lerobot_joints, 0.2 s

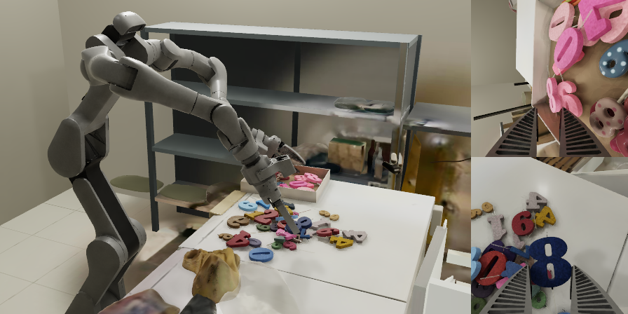R joints 52 -50 -124 -81 99 -36 1, 685 -252 88, 46 21 -86, 46 -88 3, 65. L joints 7 73 85 -135 -15 69 26, 574 307 58, 86 14 -50, -49 -8 -87, 37. Camera 1018 -1670 832, -32 88 -34, 94 34 0
{"right_j1.pos": 52.1, "right_j2.pos": -50.1, "right_j3.pos": -124.2, "right_j4.pos": -81.1, "right_j5.pos": 99.5, "right_j6.pos": -36.5, "right_j7.pos": 1.1, "right_grip.pos": 54, "left_j1.pos": 6.8, "left_j2.pos": 72.8, "left_j3.pos": 85.0, "left_j4.pos": -135.4, "left_j5.pos": -14.6, "left_j6.pos": 69.2, "left_j7.pos": 25.8, "left_grip.pos": 30}

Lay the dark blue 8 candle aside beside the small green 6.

{"right_j1.pos": 50.7, "right_j2.pos": -49.2, "right_j3.pos": -125.8, "right_j4.pos": -75.6, "right_j5.pos": 93.5, "right_j6.pos": -34.3, "right_j7.pos": 8.4, "right_grip.pos": 50, "left_j1.pos": 6.8, "left_j2.pos": 72.8, "left_j3.pos": 85.0, "left_j4.pos": -135.4, "left_j5.pos": -14.6, "left_j6.pos": 69.2, "left_j7.pos": 25.8, "left_grip.pos": 32}
